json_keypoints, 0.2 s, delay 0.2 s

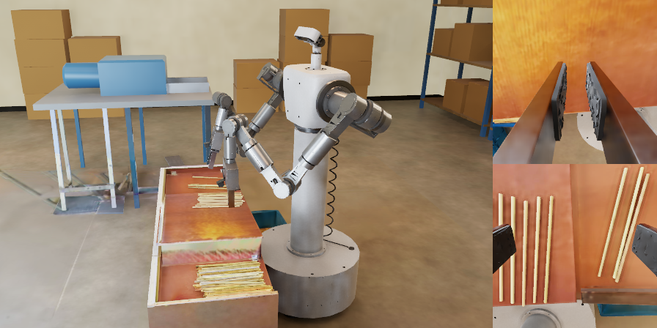R 387 -298 157, 27 3 -96, -24 -97 -9, 94. L 437 168 155, 0 2 -100, -21 -98 -2, 14. Camera 953 1733 922, -33 -88 -34, -94 35 0
{"right": {"points": [354.5, -301.4, 272.7, 400.8, -243.2, 162.6, 373.8, -353.4, 152.0]}, "left": {"points": [437.7, 166.0, 274.6, 433.7, 151.3, 154.3, 441.1, 184.9, 154.9]}}

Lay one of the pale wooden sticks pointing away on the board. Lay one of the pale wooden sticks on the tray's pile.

{"right": {"points": [353.8, -248.5, 269.5, 404.5, -190.5, 161.3, 370.2, -298.2, 147.5]}, "left": {"points": [417.8, 46.8, 258.5, 411.1, 32.0, 138.5, 421.1, 63.7, 138.6]}}
